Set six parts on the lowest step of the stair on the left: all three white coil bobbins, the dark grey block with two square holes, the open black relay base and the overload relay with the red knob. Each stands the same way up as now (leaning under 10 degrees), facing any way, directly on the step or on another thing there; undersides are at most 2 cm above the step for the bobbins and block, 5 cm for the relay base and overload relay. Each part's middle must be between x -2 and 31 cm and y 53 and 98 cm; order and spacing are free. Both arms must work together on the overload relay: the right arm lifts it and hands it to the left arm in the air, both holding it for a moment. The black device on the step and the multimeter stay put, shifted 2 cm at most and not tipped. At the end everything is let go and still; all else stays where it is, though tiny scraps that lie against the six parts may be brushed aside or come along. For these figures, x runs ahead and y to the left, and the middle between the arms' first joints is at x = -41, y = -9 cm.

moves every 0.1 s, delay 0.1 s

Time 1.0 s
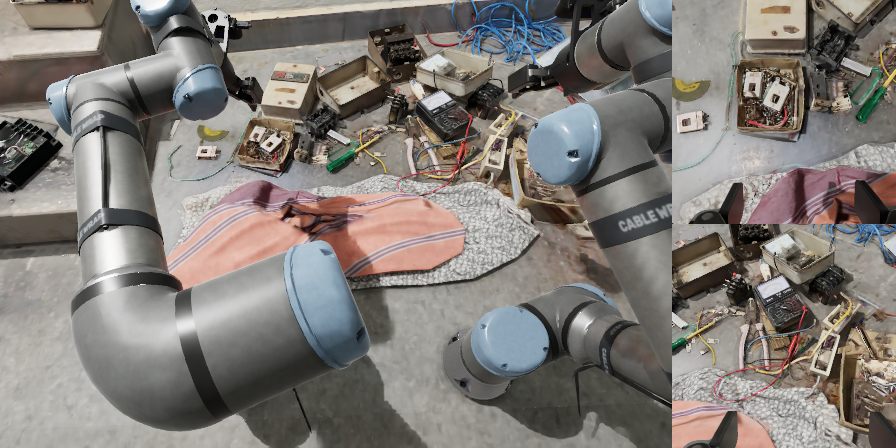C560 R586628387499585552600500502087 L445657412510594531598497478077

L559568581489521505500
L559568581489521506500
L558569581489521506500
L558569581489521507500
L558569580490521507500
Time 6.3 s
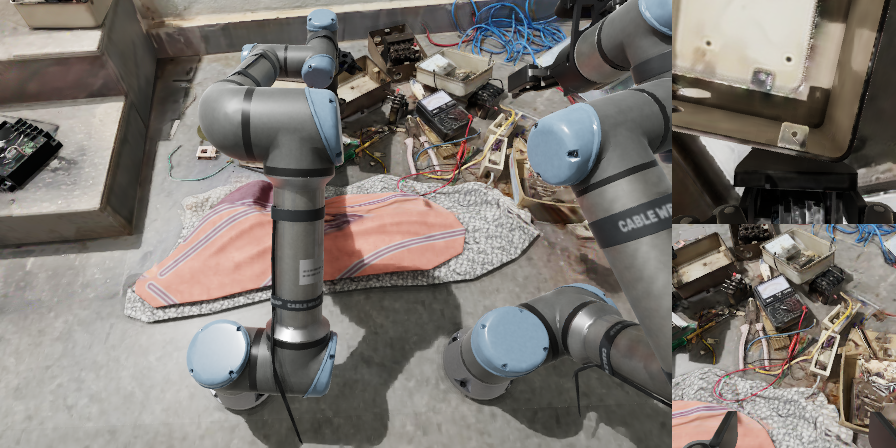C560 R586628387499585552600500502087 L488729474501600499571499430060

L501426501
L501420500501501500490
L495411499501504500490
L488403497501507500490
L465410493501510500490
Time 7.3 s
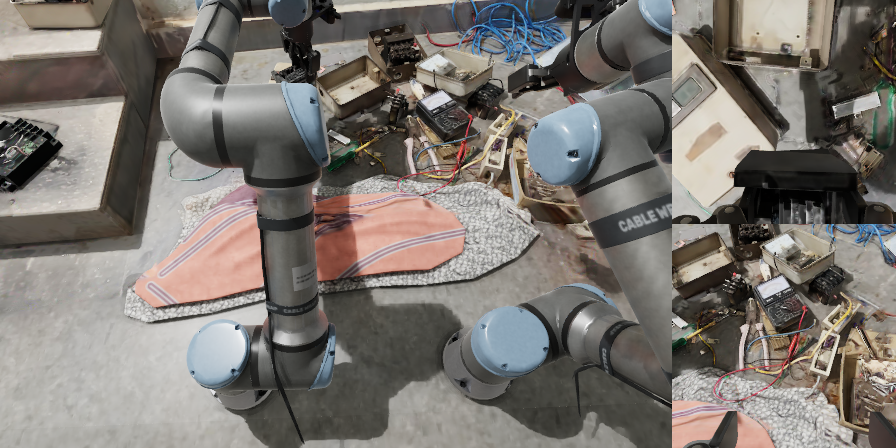C560 R586628387499585552600500502087 L467685471501600499560499420060

L392474476500514500490
L391476476500514500490
L390477475501514500490
L390477475501514500490
L390477475501513501490
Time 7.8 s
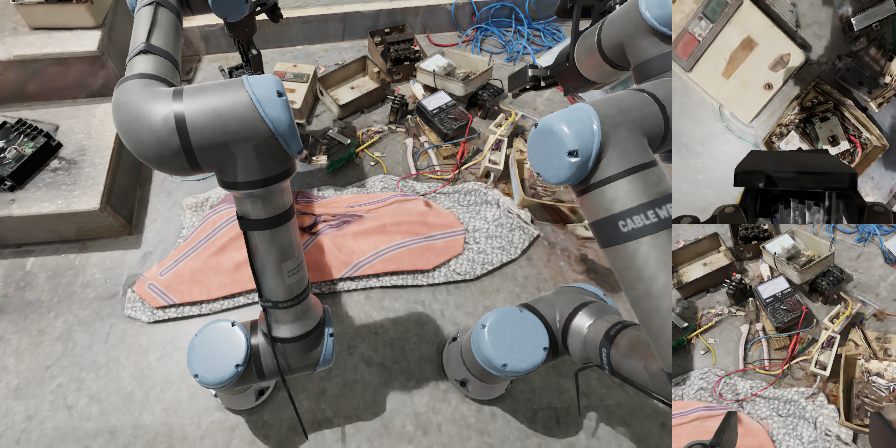C560 R586628387499585552600500502087 L434678463501600499548499412060

L390477475501513501490
L390477476500513501490
L390478476500514500490
L390479476500514500490
L389480476501514500490
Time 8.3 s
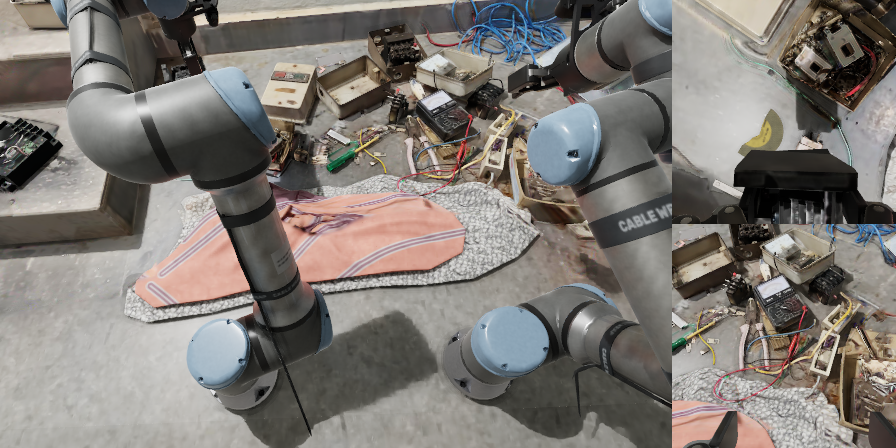C560 R586628387499585552600500502087 L404673457500600499536499407060

L389486476501514500490
L389492476501514500490
L389499477500514500490
L389505477500514500490
L394516478500513500490
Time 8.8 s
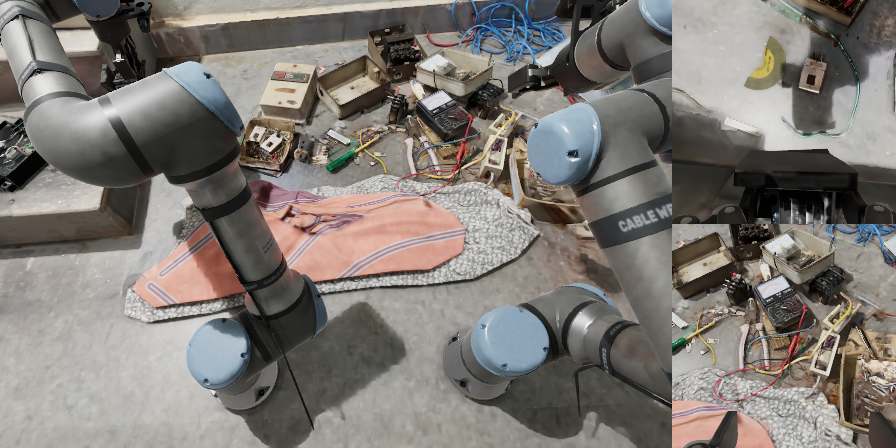C560 R586628387499585552600500502087 L370670449500600499522499402060

L398526479500513500490
L419540482500510500490
L437551487500507500490
L460552491501504500490
L477550495
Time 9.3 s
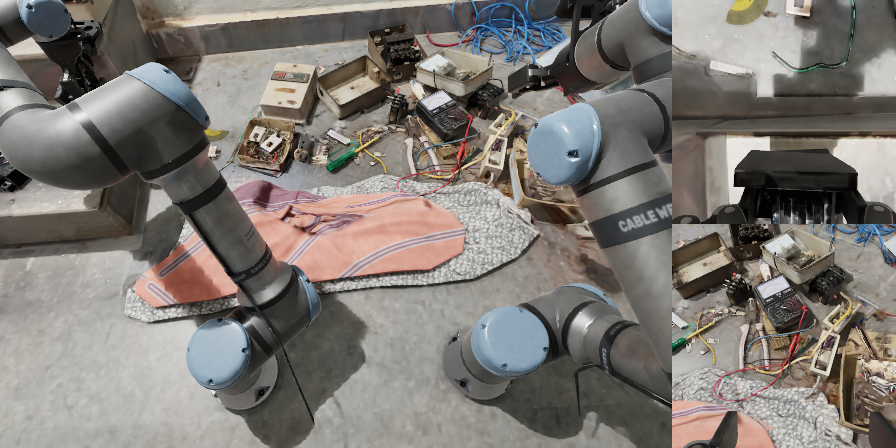C560 R586628387499585552600500502087 L343679443500600499510499401060

L488541497
L495533499
L498522500
L499514500
L500507500
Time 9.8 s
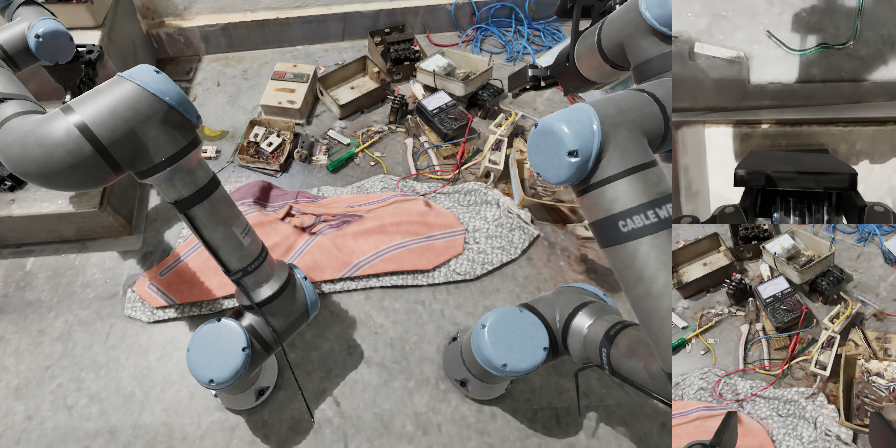C560 R586628387499585552600500502087 L338690442500600500509500400060

L500504500
hold
hold
hold
hold
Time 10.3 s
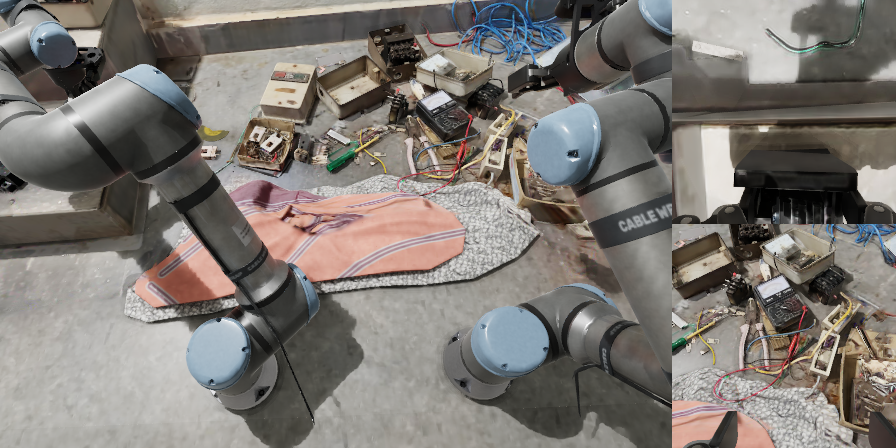C560 R586628387499585552600500502087 L338692442500600500509500400060

hold
hold
L501499500500500500523
L501499500500500500523
L502486500500496500523
L504473500499491500523
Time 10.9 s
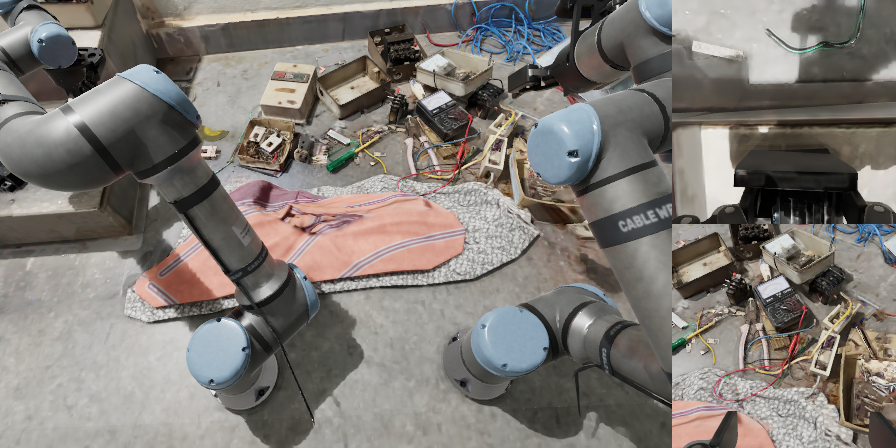C560 R586628387499585552600500502087 L338692442501600500509500400060

L525466500500478501522
L545462499500467501506
L568476498500455501500
L586491496500448500500
L597505495500443500500
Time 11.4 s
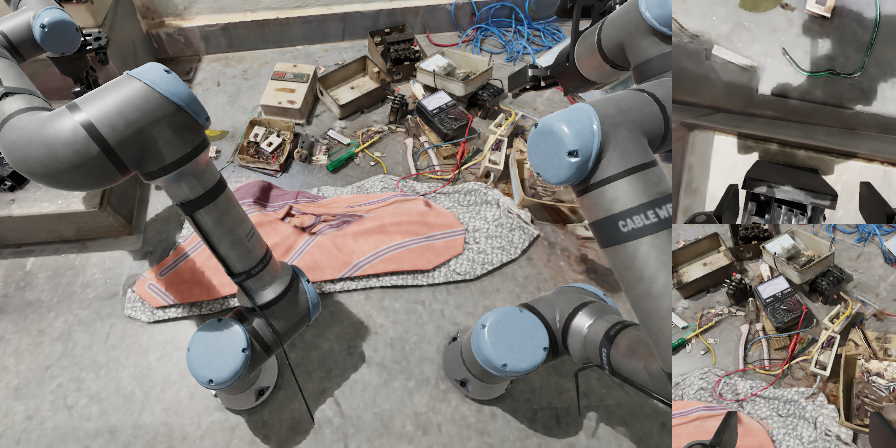C560 R586628387499585552600500502087 L350684442501600499539499408082

L602513495500441500500
L605517495500440500500
L606520495500439500500
L607521495500439500460
L607521495500439500460
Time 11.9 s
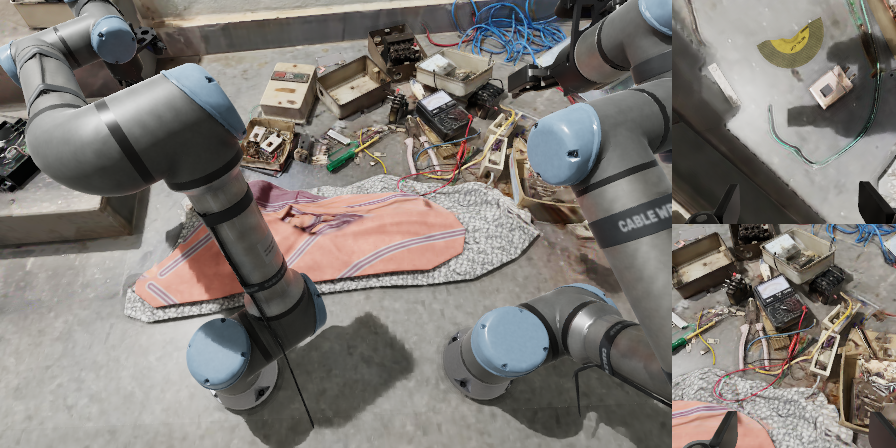C560 R586628387499585552600500502087 L381689441501600500586499448082

L608521495500439500460
L608521495500439500490
L608521494500439500461
L607521494500439500476
L607522494500439500490
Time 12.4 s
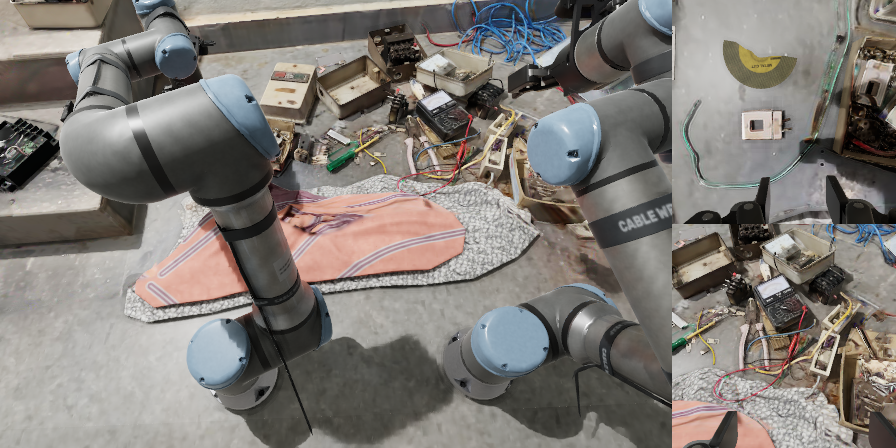C560 R586628387499585552600500502087 L411695441501600500600499503042

L607522495500439500490
L608522495500439500500
L608522495500438500500
L606523495500439500500
L604526495500440500500
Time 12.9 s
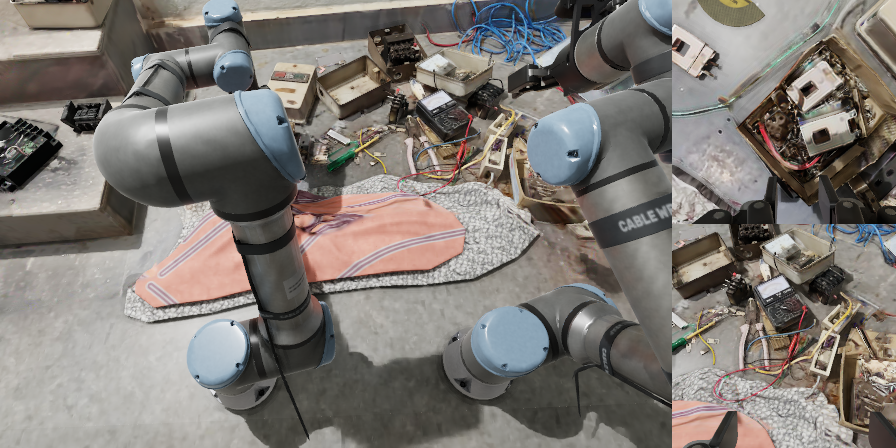C560 R586628387499585552600500502087 L443702440501600500578499563032

L587534495500453500500
L570540496500466500500
L547533497500479500500
L528524498500489500500
L515514499500495500500
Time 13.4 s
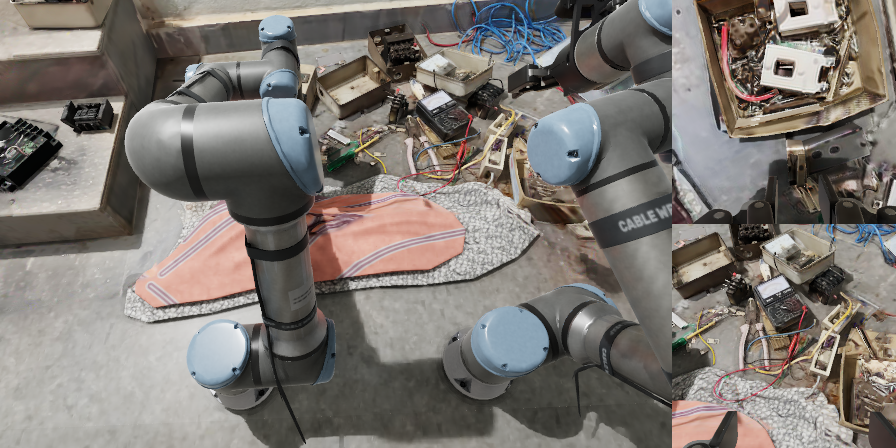C560 R586628387499585552600500502087 L468712440501600501541499591032

L507507499
L504504499
L502502500
hold
hold
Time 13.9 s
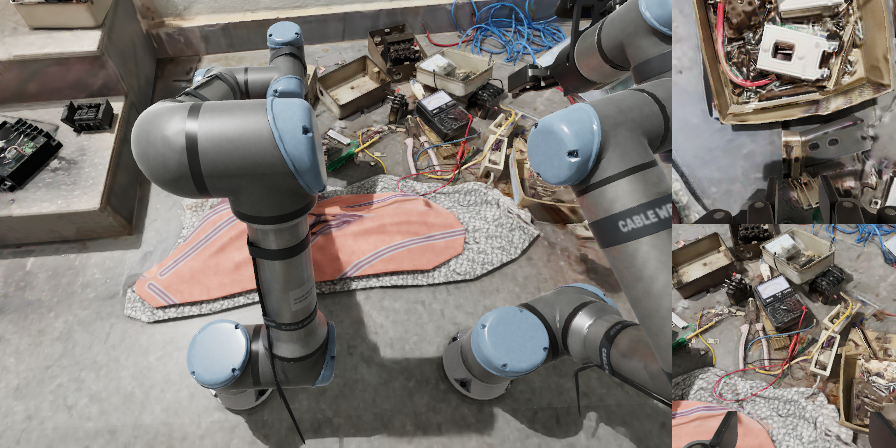C560 R586628387499585552600500502087 L470714439501600501539499592032

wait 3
L498510499
L496522499499500501500
L496531499
L496537499
L497536499
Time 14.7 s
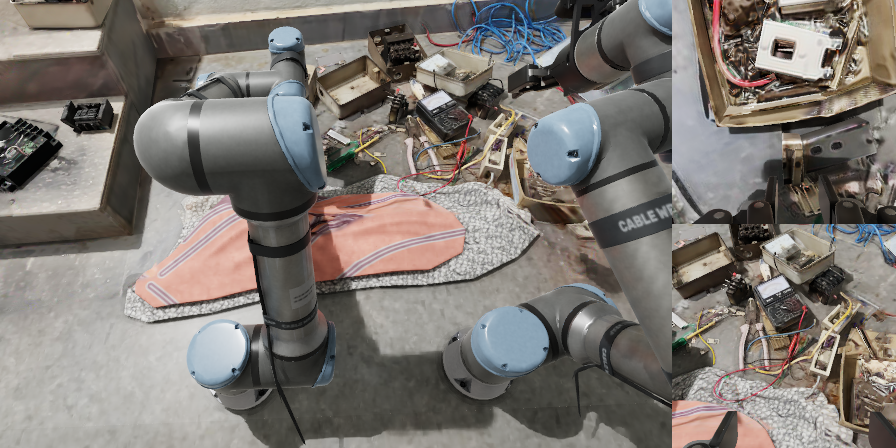C560 R586628387499585552600500502087 L470718439500600500540499592032

L498533499
L498527499
L498521499
L498514499
L499509499
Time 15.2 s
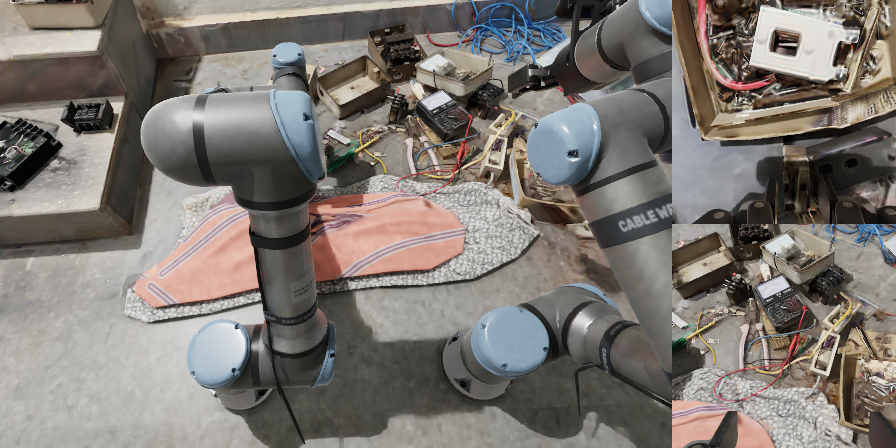C560 R586628387499585552600500502087 L469727439500600500540500592032

L499505499500500500468
L499503500500500500468
L499502500500500500468
hold
L499501500500500500478
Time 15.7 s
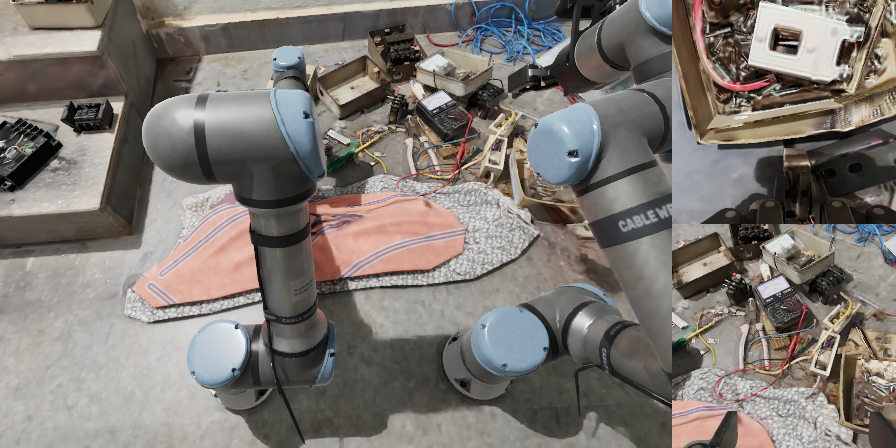C560 R586628387499585552600500502087 L469729439500600500540500592018

L499500500500500500482
L499500500500500500482
L499500500500500500482
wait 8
L499487500
L500474500
L499454500
L499436501
L487422498
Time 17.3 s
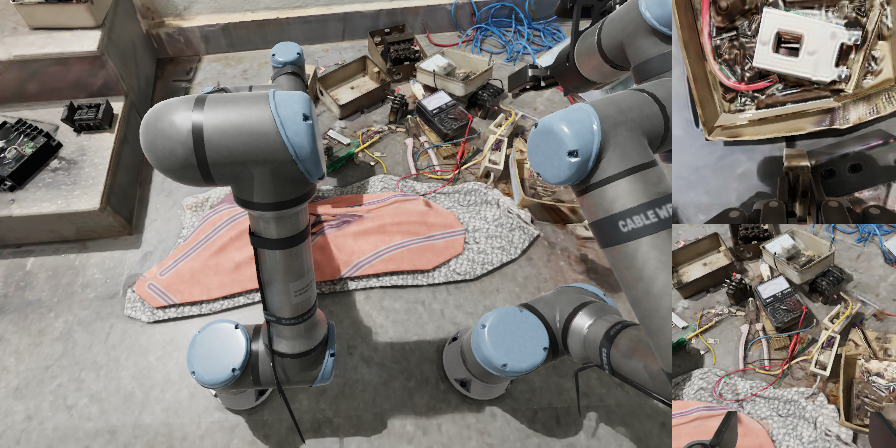C560 R586628387499585552600500502087 L469722439500600500540500592018

L474413496
L450419491
L430428487
L414441483
L403450480
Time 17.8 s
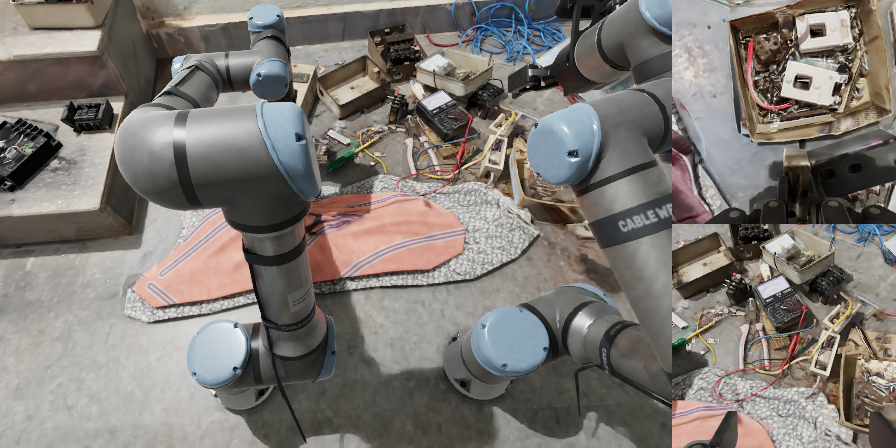C560 R586628387499585552600500502087 L459702437500600500540500592018

L398457479
L395461478
L394463477
L393464477
L392463478501501501490
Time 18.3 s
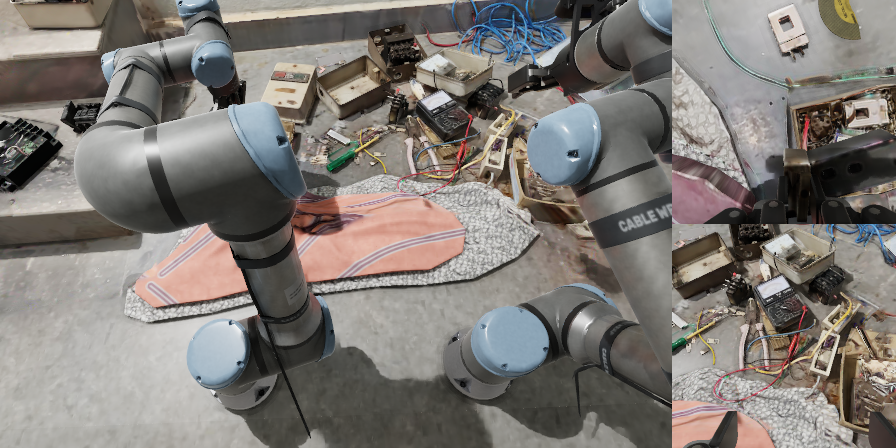C560 R586628387499585552600500502087 L425689430500600500540500592018

L392463478
L392464477
L392464477
L391466477
L391468477
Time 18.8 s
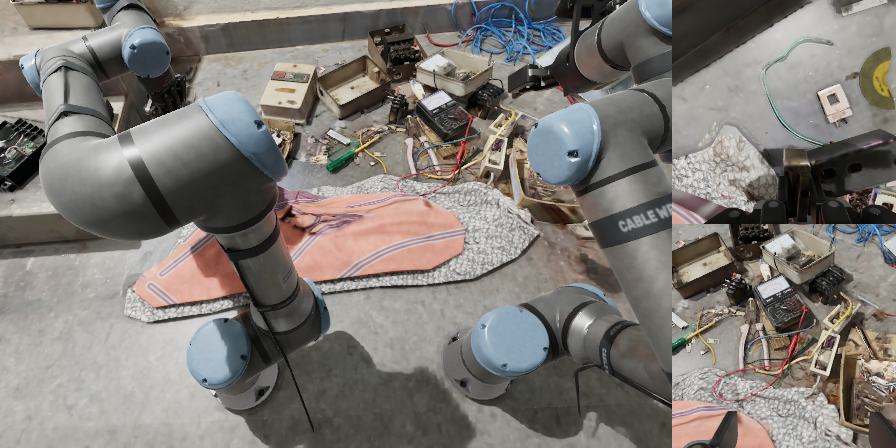C560 R586628387499585552600500502087 L396679424500600500540500591018

L390474477
L389477477
L389481477
L388484477
L388487477
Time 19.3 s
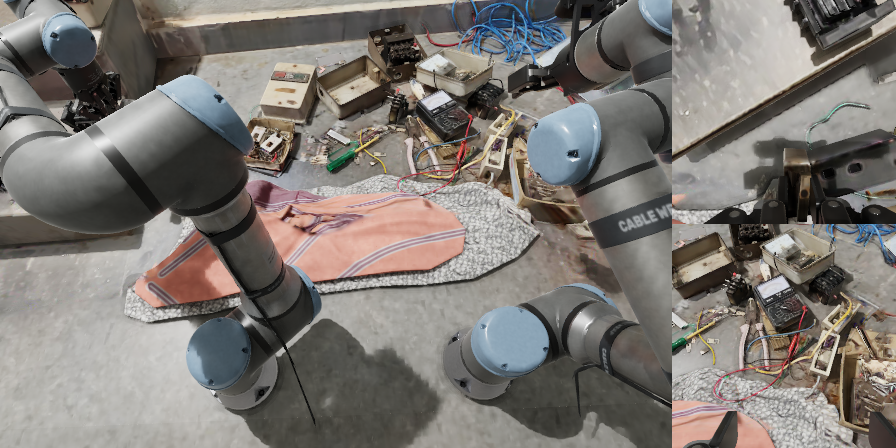C560 R586628387499585552600500502087 L363672417500600501540500591018

L387489476500501500490
L397503478
L407516480
L432536485
L453551490
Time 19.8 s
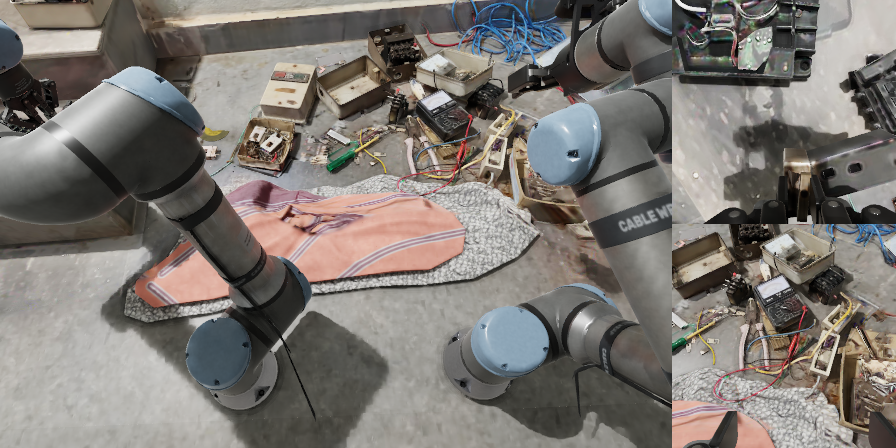C560 R586628387499585552600500502087 L331671410500600500541500591018

L472553494
L486551497
L494542498
L498533499
L499522500
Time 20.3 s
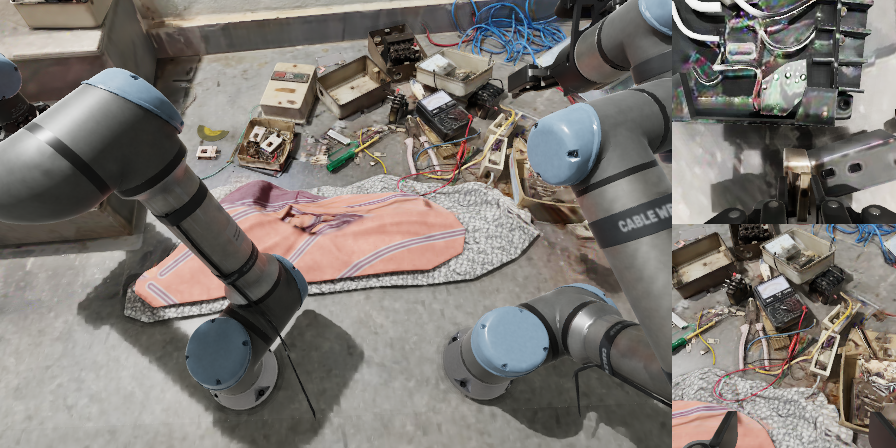C560 R586628387499585552600500502087 L322687408500600501541500591018

L500513500
L500507500
L500503500
hold
hold
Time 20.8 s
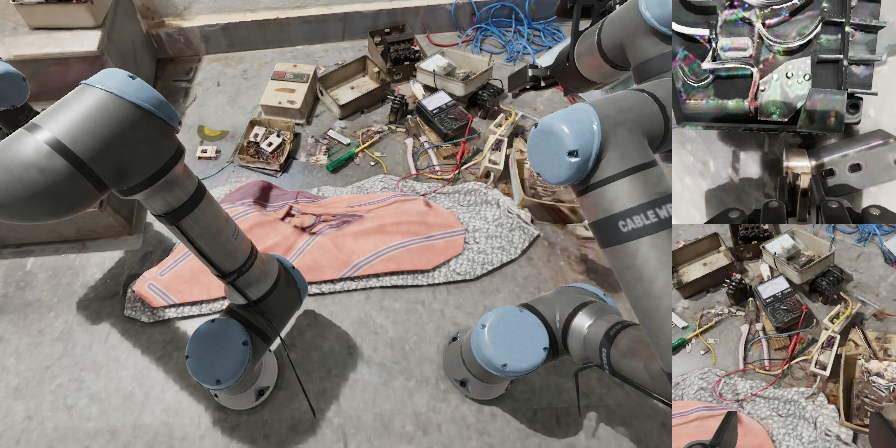C560 R586628387499585552600500502087 L322690408500600501541500591018

hold
hold
L500500500500500500514
L500500500500500500514
L502486501500499500514
L503473501500498500514
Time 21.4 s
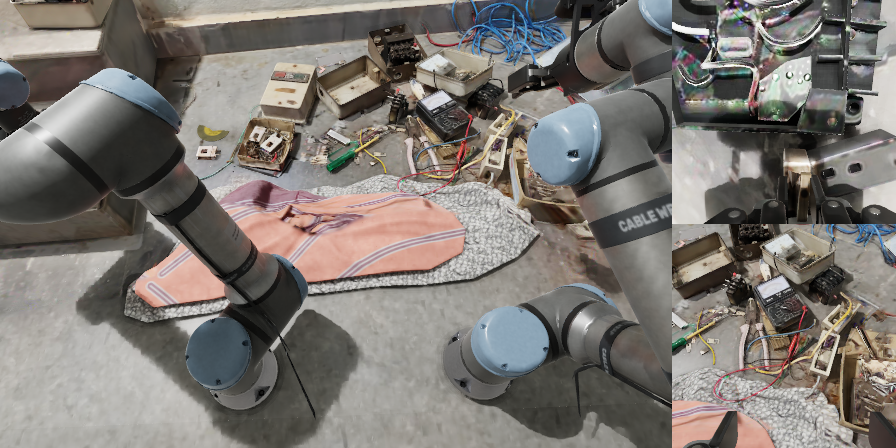C560 R586628387499585552600500502087 L322690408500600501541500591019

L523462511500495500513
L542454521500493500500
L566461532501491500500
L583472540501489500500
L594483546501488500500
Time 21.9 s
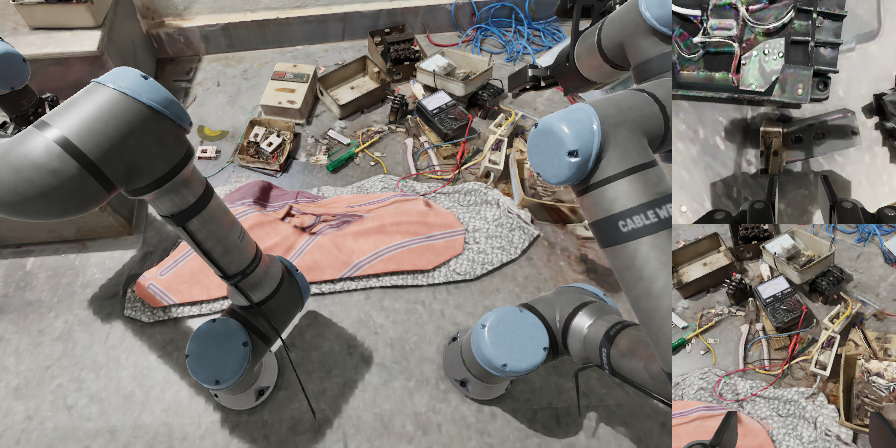C560 R586628387499585552600500502087 L330681412500600500536500593032

L601492548500488500500
L603504549500487500520
L603513549500487500520
L599528547500487501520
L595541545500487501520
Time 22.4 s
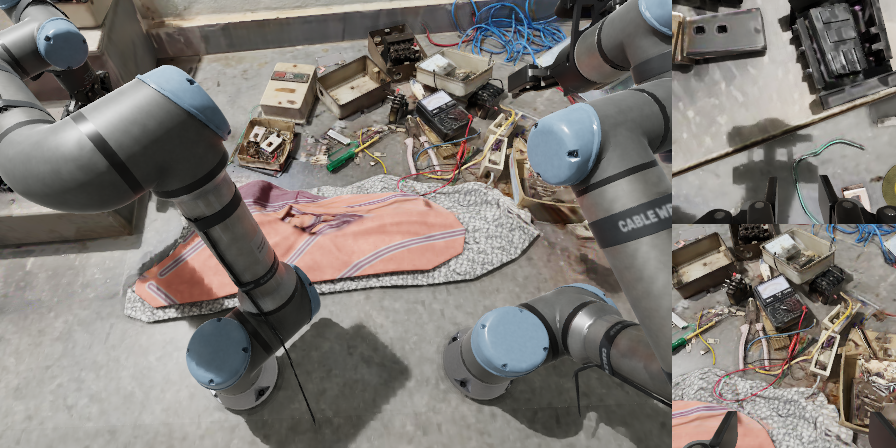C560 R586628387499585552600500502087 L362681429500600500522500597042

L587556541500487501510
L580569537500487500500
L572581533500488500500
L566587530500488500500
L553584524500491500500
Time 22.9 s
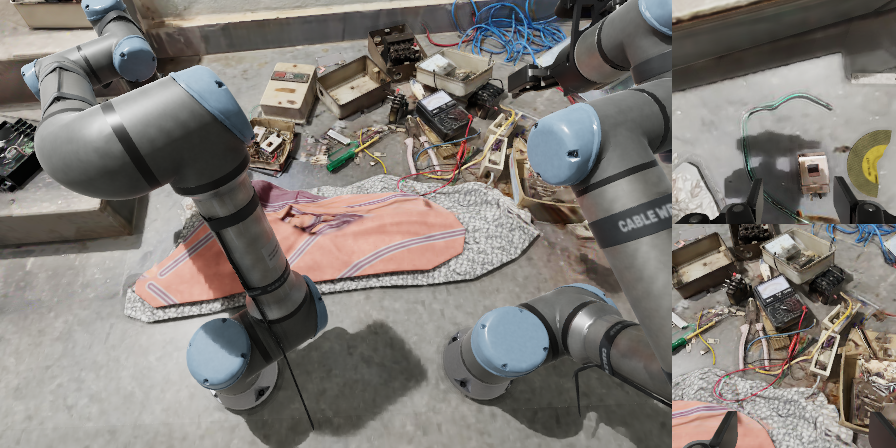C560 R586628387499585552600500502087 L386700441500600500509500600052

L541579518500493500500
L527558511500496500500
L516538506
L509521503
L505510502
